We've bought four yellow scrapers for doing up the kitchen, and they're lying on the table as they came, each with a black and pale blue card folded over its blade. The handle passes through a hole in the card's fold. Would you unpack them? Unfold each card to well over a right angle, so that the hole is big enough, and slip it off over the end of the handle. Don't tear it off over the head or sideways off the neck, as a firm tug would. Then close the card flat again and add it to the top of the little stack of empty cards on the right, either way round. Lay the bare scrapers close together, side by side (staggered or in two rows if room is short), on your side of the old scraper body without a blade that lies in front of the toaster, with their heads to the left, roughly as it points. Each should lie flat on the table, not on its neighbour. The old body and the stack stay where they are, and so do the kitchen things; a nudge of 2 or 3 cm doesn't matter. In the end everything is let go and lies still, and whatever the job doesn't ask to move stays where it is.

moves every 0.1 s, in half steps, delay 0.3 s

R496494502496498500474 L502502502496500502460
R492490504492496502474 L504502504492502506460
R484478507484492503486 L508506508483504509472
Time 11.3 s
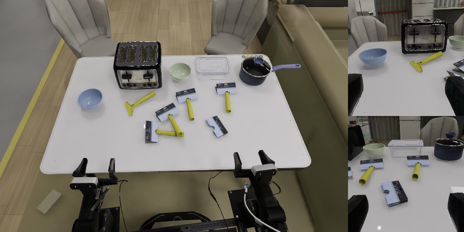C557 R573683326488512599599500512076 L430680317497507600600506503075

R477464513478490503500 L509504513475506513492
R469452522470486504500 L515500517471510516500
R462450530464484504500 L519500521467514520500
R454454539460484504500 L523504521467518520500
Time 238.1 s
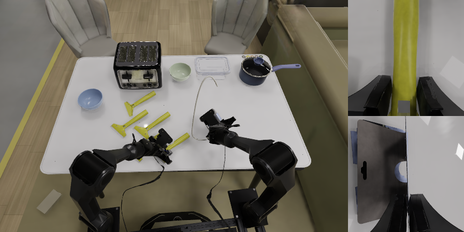C557 R561710372534573559572439534001 L494724346543584533560501420023

R498520494 L504502492494500498511
R498518492 L507504490494502496500
R498518492 L507504490494502496500
R498518492 L507504490494504498500
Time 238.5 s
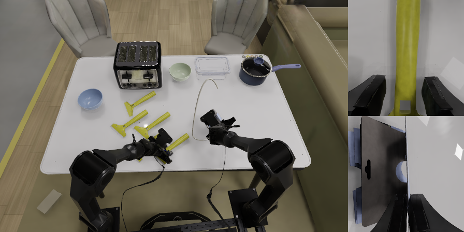C557 R561711373534572560572439533001 L494724346542584533561501421035

R498518492494502502516 L507502490494502498500
R498518492494502502516 L505504488494502498500
R500516494496502502511 L507504488494504498500
R502508494 L507504488494504498500
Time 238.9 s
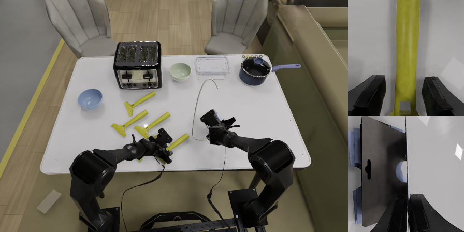C557 R561712373534573560572439533005 L494724347543584533561501421035

R502506496 L507504490494502498500
R502504496 L507502490494504498500
R502502498 L507502490494504498500
R490486499498502506500 L507504488494504498500
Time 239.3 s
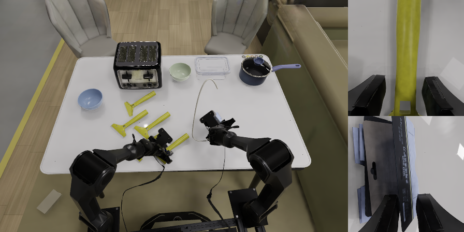C557 R560713372533574559572440535016 L494724347542584533561500421035

R478470501497500512500 L507502490496504496500
R462450502495500522500 L507486490496504496500
R448436503492500530500 L508468492496504496500
R455432517488500535500 L506446494496498496500
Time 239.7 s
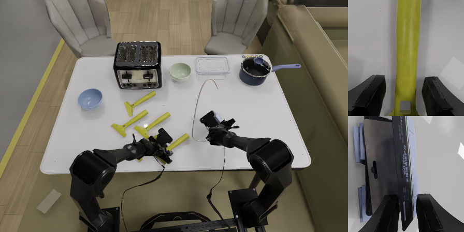C557 R560713371532575558573441535016 L494724347542584533561500421035

R466434530486500535500 L506424500
R480450537484502533484 L506418502
R484464537484500531484 L504420502
R488488533484500529500 L502432502
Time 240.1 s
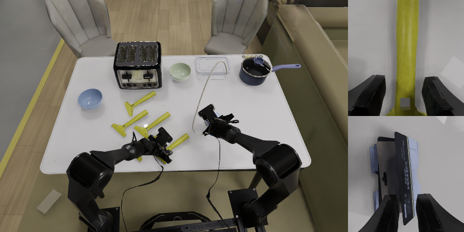C557 R554704374521582553581455538016 L494719346543584533560500420035

R490508527484500527500 L500440502
R489522521487502525500 L500454504
R485526519489502523500 L498464506
R475522517491502523500 L500474506
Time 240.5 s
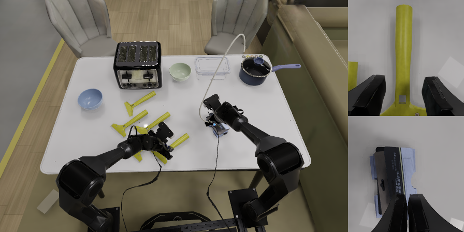C557 R556702377513590541587470540000 L495709346543585531559499420035

R465518512493502524500 L500480506
R459512510493502522500 L498490508
R457510508493504522500 L496496508500496498500
R459510508493504522500 L496496508
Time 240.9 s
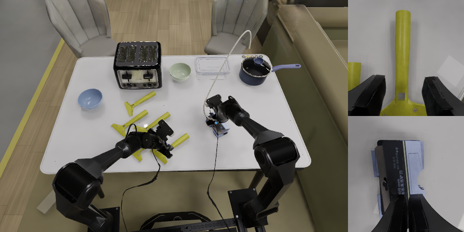C557 R556708377507595531589480541000 L495706346543585531559499419035

R462512506493504522500 L496494508
R463514508493502522500 L496496508
R463514508493502522500 L498494506
R465514508491504521500 L498494506
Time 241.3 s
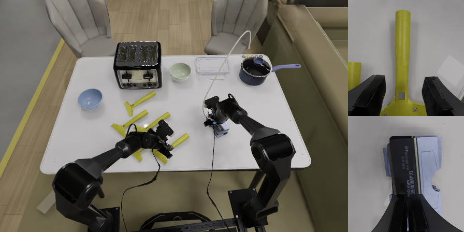C557 R553712375502597523591488541000 L495706346543585531559499419035

R467514508491504521500 L498494506
R471516510491504521500 L498494506
R471516510493504522500 L498496506
R471512514497504520500 L498494506
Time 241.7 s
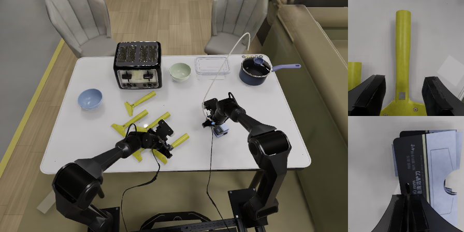C557 R551717374497599513591497541000 L495706346543585531559499419035

R473508516503504516500 L498496506
R473502516505504514500 L498496506
R473500516505504512500 L498496506
R473484514505504512500 L498494506
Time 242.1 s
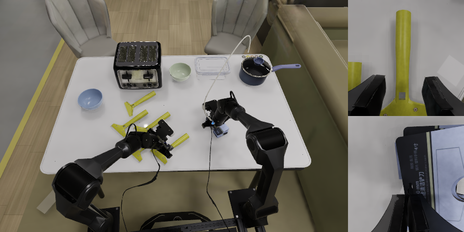C557 R550720374494599509591502540000 L494706346543585531559499419035

R473466514505504512500 L498496506
R479440513511504515540 L500496504
R483418513515504517540 L500496504
R483428515515504517535 L500496504
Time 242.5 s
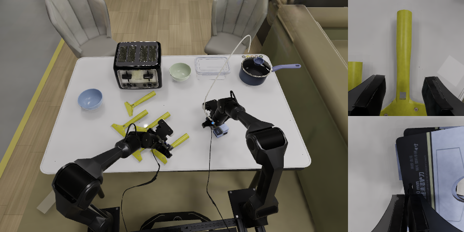C557 R550719374494599508591503541005 L494706346543585531560499420035

R487428515521504519516 L500496504
R491432516523504519500 L502496502
R491438516523504519500 L500496502
R489444517523504519500 L500496502
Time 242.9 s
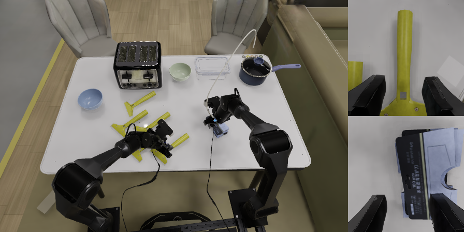C557 R551712374492599512591503540045 L494706346543585531560499420035

R487452517521502519500 L502496502
R485454519521502517500 L502496502
R483460519519504517500 L500496502
R483462521517504517500 L500496502
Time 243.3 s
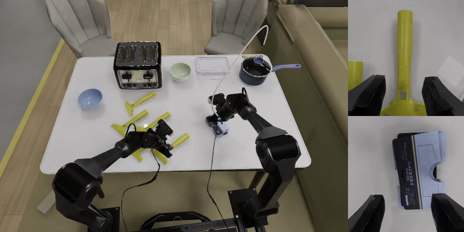C557 R554705374488598518591503540046 L494706346543585531560499420035

R483464521517504517500 L500496502
R481468521515504515500 L500496502
R479472519515504515500 L500496502
R477476519513504515500 L502496502
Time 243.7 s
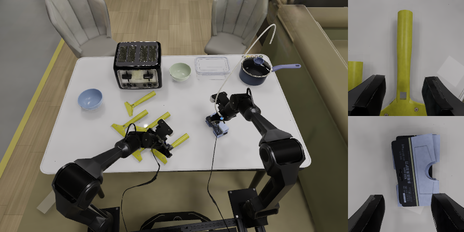C557 R555702375487597522591504541046 L494706346543585531560499420035

R483478517511504511500 L502496502
R487480513508504508500 L502496502
R489482511506504506500 L502496502
R487480513508504508500 L502496502
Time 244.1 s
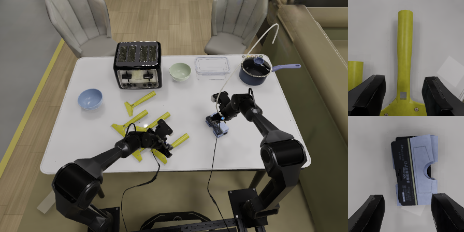C557 R555702374486596522591503541046 L494706346543585531560499420035

R485480517509504511500 L502496502
R483478519509504513500 L502496502
R481478519509504513500
R481478519511504511500
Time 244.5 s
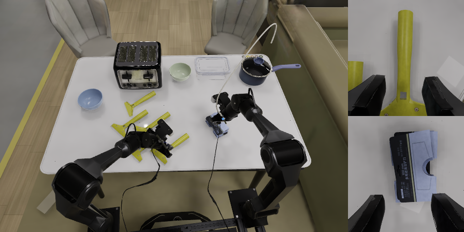C557 R556702373488597521591503541046 L494706346543585531560499420035

R479478521511504511500
R479478521511504511500
R479478521511504513500
R477478521511504513500
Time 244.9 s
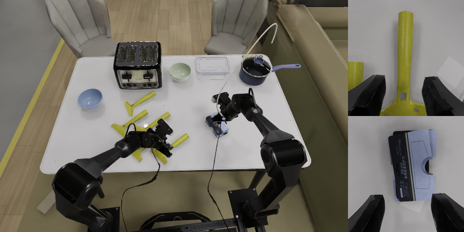C557 R556702373488597521591503541046 L494706346543585531560499420035

R477478521511504513500
R479478521511504513500
R479478521511504513500
R479478521511504513500
R479478521511504511500
R479478521511504513500
R481478519511504511500
R481480519509504511500
R481480519509504511500
R481480517509504511500
R483482517509504511500
R483482515509504511500
R483482515509504511500
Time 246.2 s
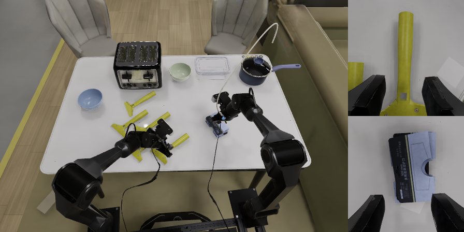C557 R556701374488597521591503541046 L494706346543585531560499420035

R483482515509502511500
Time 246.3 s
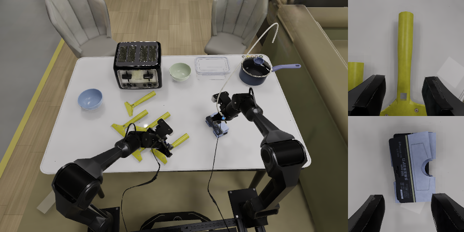C557 R556701374487597521591503540046 L494706346543585531560499420035

done
